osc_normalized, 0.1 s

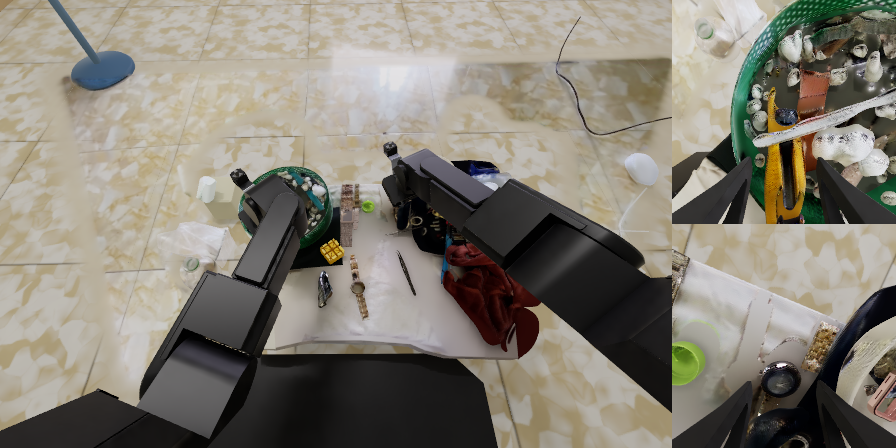R 662 -142 40, 28 -2 -96, 38 -91 13, 49. L 555 175 83, 24 21 -95, 69 -73 1, 49. Base. Camera 217 23 666, 50 0 -87, -1 -100 0

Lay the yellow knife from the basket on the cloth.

[-0.006, -0.002, -0.022, -0.002, 0.004, -0.001, 0.00, 0.003, 0.003, -0.017, 0.005, -0.002, 0.001, -0.01, 0.000, 0.000, 0.000]
